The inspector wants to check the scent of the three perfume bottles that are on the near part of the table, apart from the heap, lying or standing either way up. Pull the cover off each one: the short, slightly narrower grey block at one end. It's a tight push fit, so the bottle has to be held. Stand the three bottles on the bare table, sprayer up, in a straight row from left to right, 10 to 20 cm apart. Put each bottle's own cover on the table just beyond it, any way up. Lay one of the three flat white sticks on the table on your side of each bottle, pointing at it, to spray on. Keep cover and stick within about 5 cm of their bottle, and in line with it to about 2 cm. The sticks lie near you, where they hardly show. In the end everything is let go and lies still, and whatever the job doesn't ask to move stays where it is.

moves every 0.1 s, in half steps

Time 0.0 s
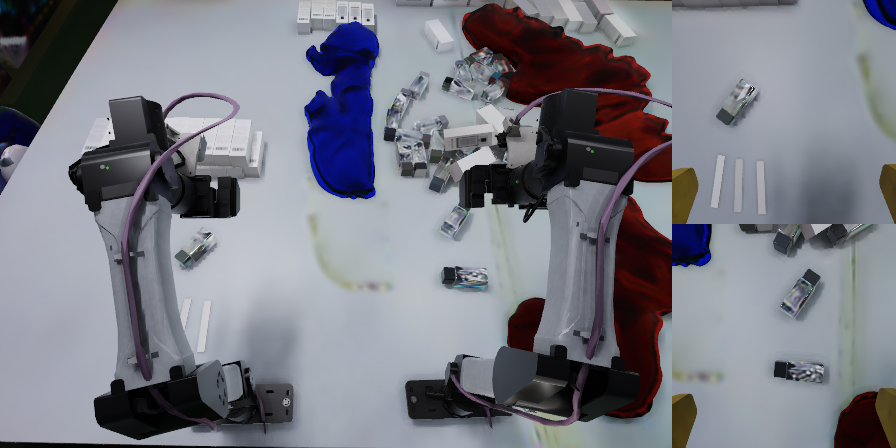C559 R572645349498589546600502502095 L445643343500588548600498502094

R504504498498494496500 L488518493496502500500
R508508499498488494500 L479534485492502501500
R514514497497480490500 L466554476488504501500
R518518497495476486500 L462560471488508501500
R514516497495476488500 L468546476492510501500
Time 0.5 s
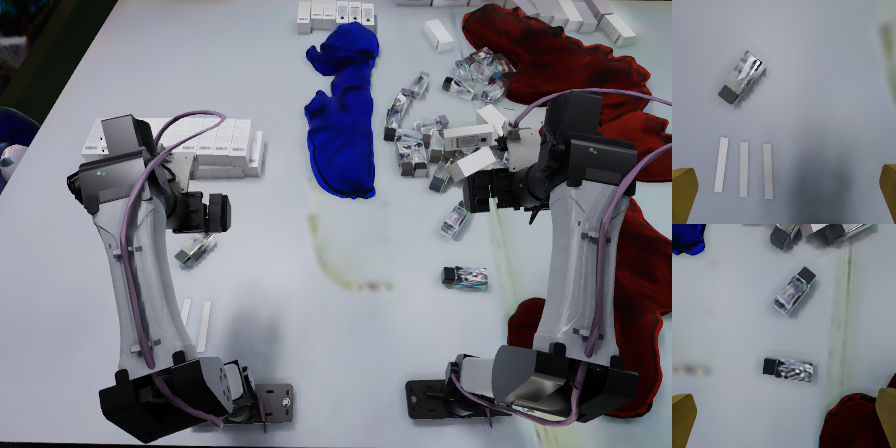C559 R574646349499590544600497509095 L439654339500593538600498503094

R514518499495472486482 L470544476494512502495
R516520499493472485482 L468548476494514504495
R516522497493470485490 L464556471492514503500
R518522497493468483487 L462558471490514503469
R518524495493468483488 L462558473492514503469
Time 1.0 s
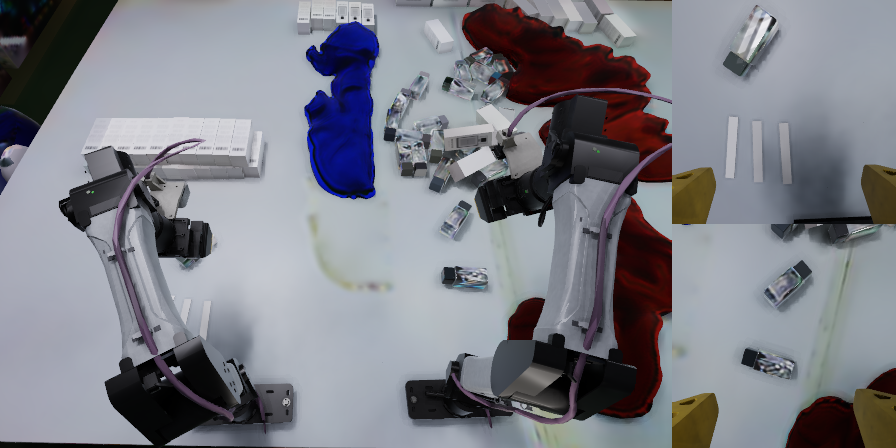C559 R577649348500591542596489525068 L431667332501596528600498500068

R518522497493468483494 L462558475490514503484
R518522497493468483500 L460564475488514501478
R518522497493470483500 L456566475486514503478
R518522495493472483500 L454570473486514503488
R514518497493474485500 L454570471484514503500
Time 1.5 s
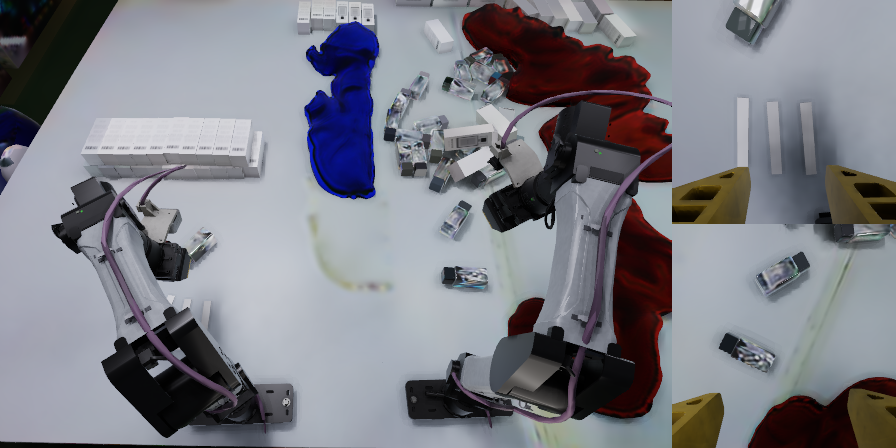C559 R581653348502592539589481542065 L423680326503598518600498496039

R514516497493478487500 L454568471484512503500
R512516497493480489500 L454568471484512505500
R508514497494486494500 L456566471484512505500
R504512496494490498500 L458560471486512505500
R502508496496494500500 L464550475488510503500
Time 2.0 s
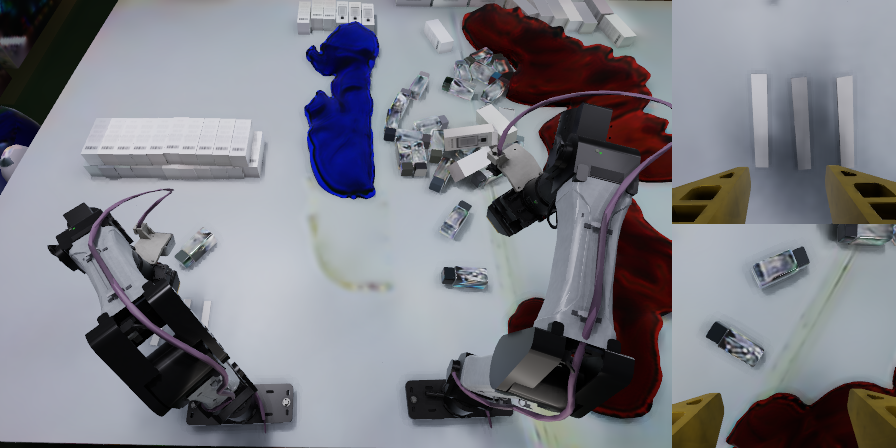C559 R583654348503593538583477550065 L414694321503600508600498491039

R502506496 L469542478490508503500
R500506496 L481526485492506501500
R498506496 L485522487492506501500
R498506496 L489520487492506499500
R498506496 L491522483492504497500
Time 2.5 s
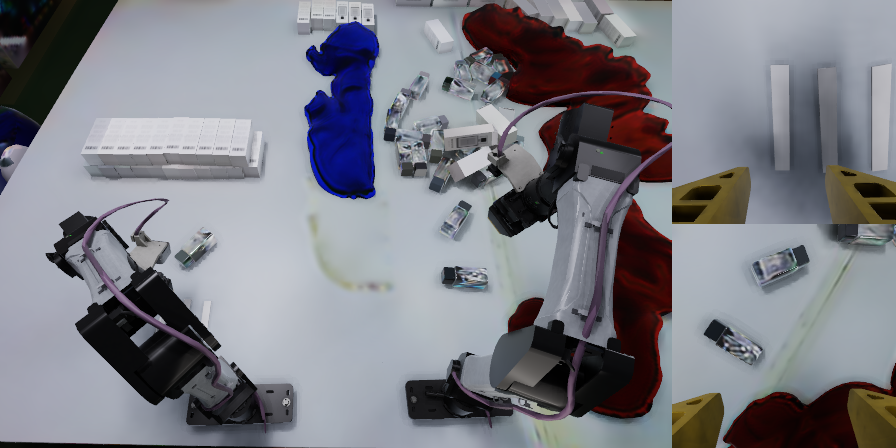C559 R583654348503593537583477551065 L410699319500600505599500488039

R498504496 L493522481492502497500
R496502498 L495520484492502497500
R496502498 L495520484492502497500
R496500498 L495520484492502497500
L497516484494502498500
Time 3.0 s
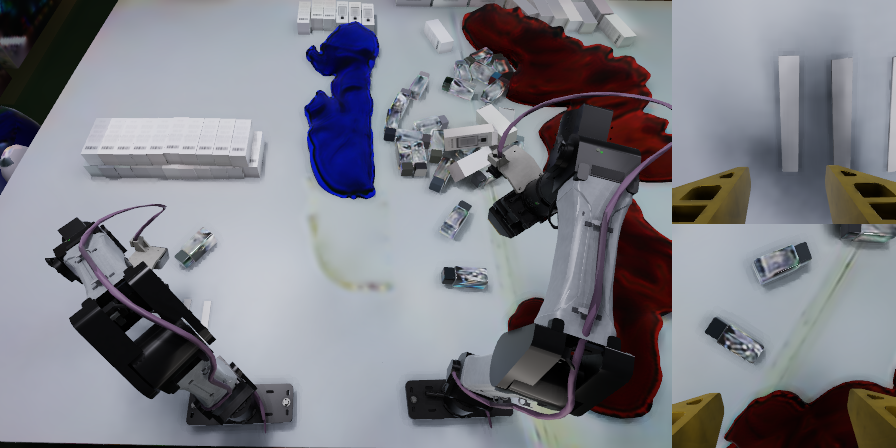C559 R583655347503593536583478552065 L408702318500600502599501488039

L501510488494502496500
L505506490496502496500
L507504490496502496500
L507502490
L507502490
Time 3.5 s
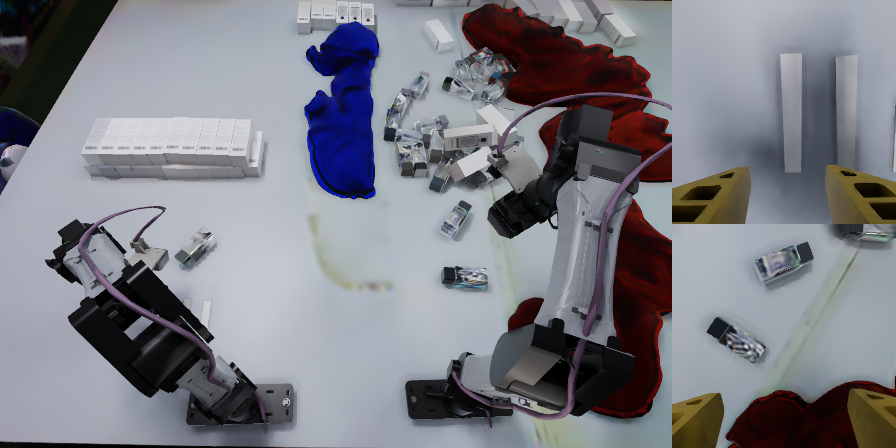C559 R583655347502593536583478552065 L407703318500600502599501487039

L507502490
L507502490
L507502492
L506502494
L504502496
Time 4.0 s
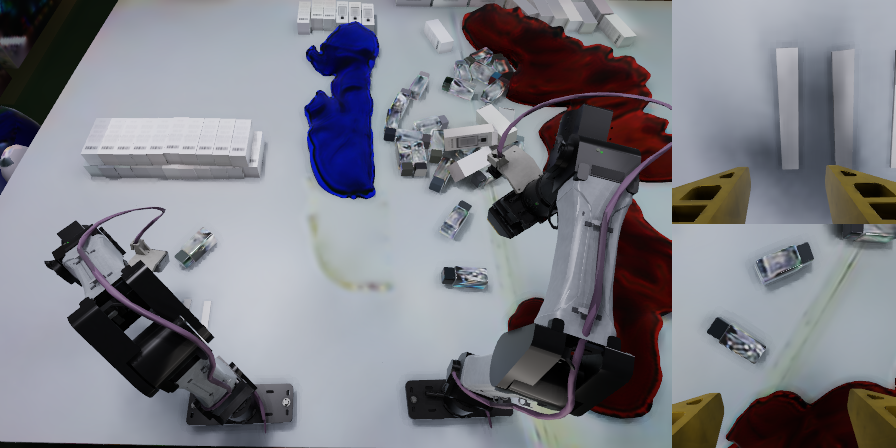C559 R583655347502593536583478552065 L408703317501600501599499487039

hold
hold
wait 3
L500518500
L500534500
L498558500
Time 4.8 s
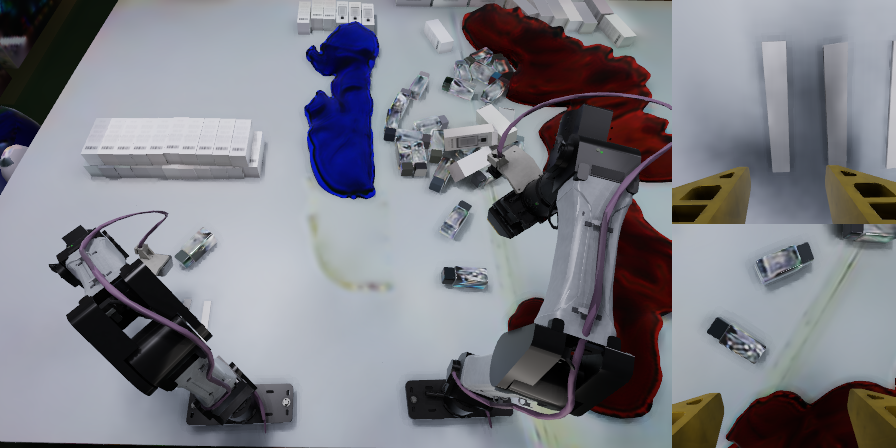C559 R583655347502593536583478552065 L409707315503600498599496487039

L490570505502498504500
L483570511506498506500
L479564517507498509500
L477544520509498511500
L477528520509498511500
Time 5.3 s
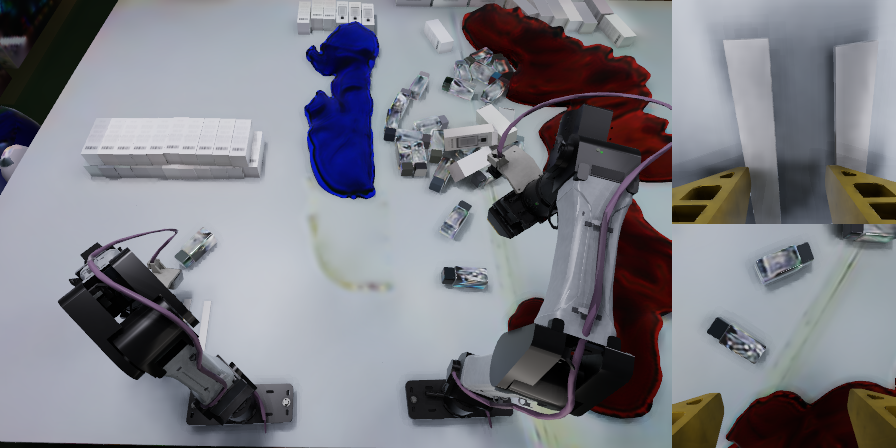C559 R583655347502593536583478552065 L411719313506600496599494487038

L479516519509498511500
L481518517507498509500
L481518517507498509500
L481518517507498509500
L481518517507498509500
L481518517507498509500
L481518517507498509500
L481518517507498509500
L481518517507498509462
L481518517507500509462
L495516516508500503483
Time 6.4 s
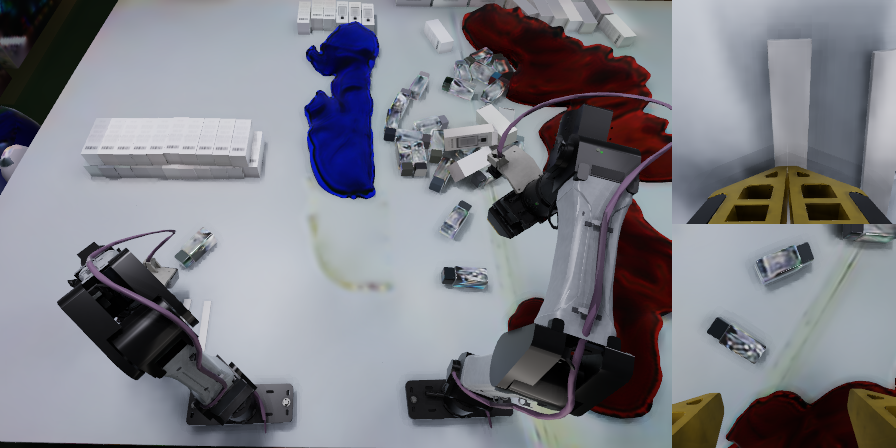C559 R583655347502593536583478552065 L407719314501600498599499488000

L503516510
L503516508
L503516508
L503516508
L505516508
L505490508
L505466508
L503448508
L501430510
L497434512506500502500
L497448512506500504500
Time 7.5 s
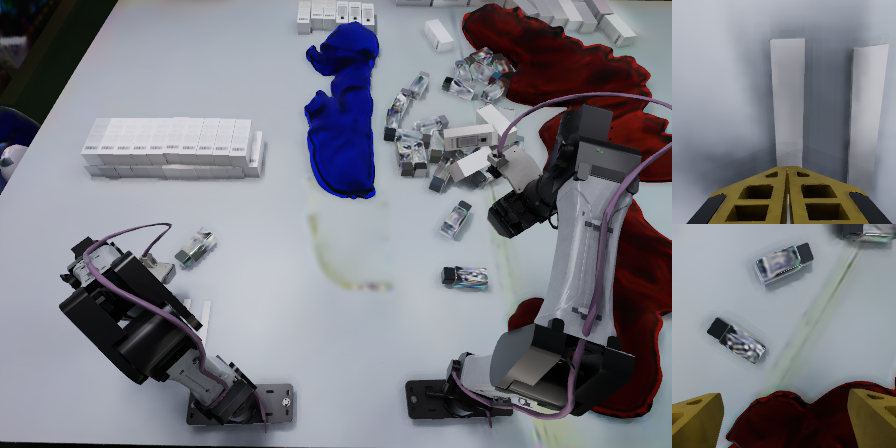C559 R583655347502593536583478552065 L408714315502600498599498488000

L499466508
L499474508
L495474512506500502500
L493474514506500504500
L493476514506500504500
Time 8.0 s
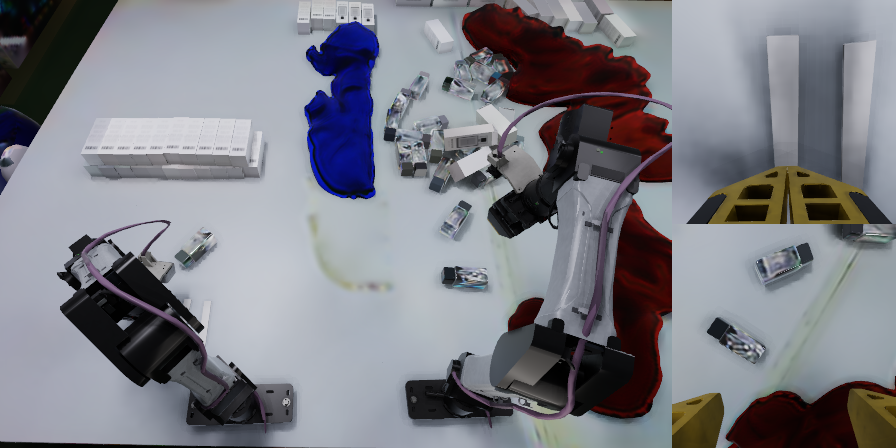C559 R583655347502593536583478552065 L408712315502600498599497488000

L495482510506500504500
L500492504
hold
hold
hold
L500490500500500500519
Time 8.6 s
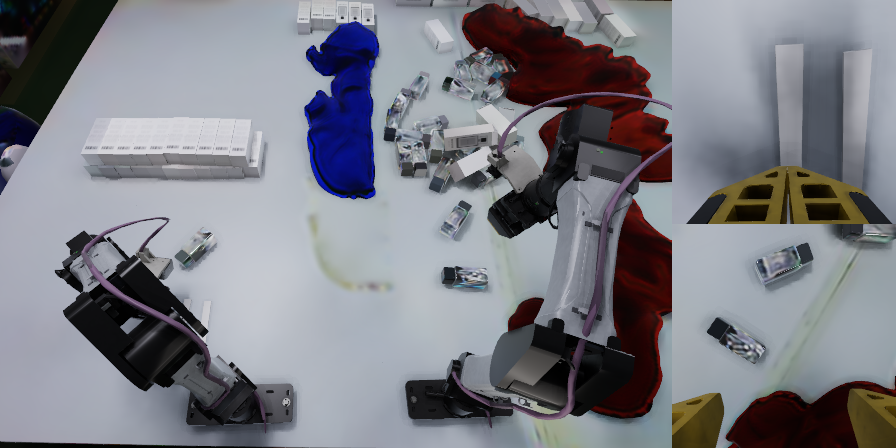C559 R583655347502593536583478552065 L408710316501600500599499488002

L500476500500500500519
L500462500500500500533
L498450502500500500520
L500464498500500500511
L504482496
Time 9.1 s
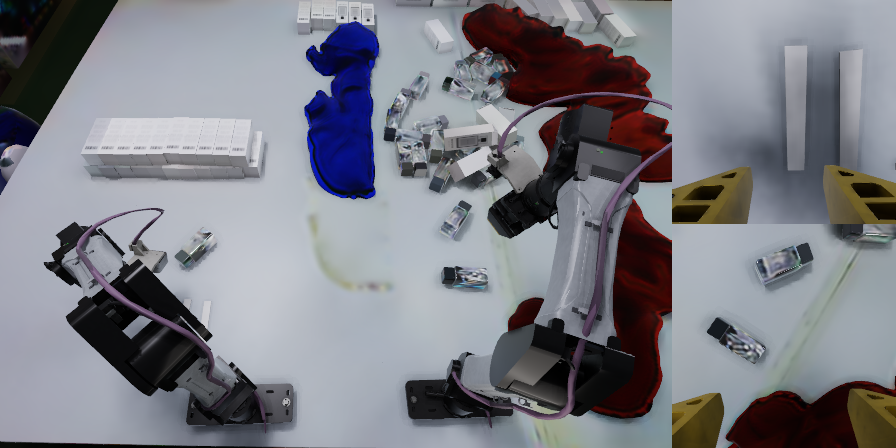C559 R583655347502593536583478552065 L407703317500600501599500488037

L509498493
L504500494
hold
hold
hold
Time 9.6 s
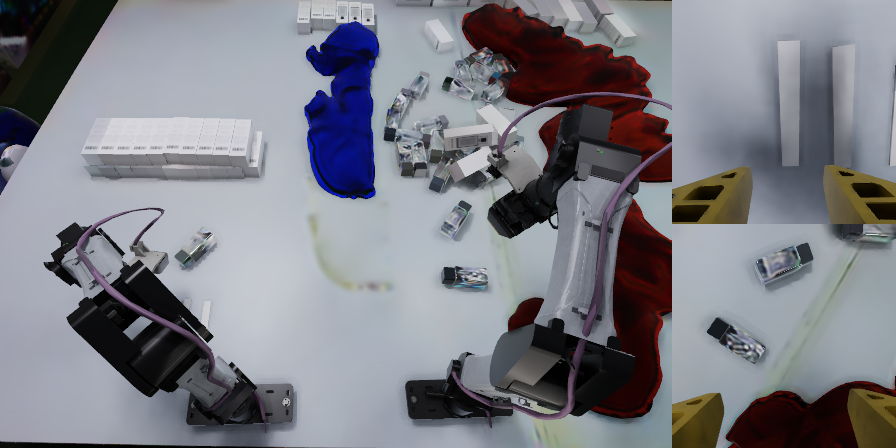C559 R583655347502593536583478552065 L408703316501600500599499488037

hold
L502518500
L502534502
L504560502
L504580506
L499586508
L493584510
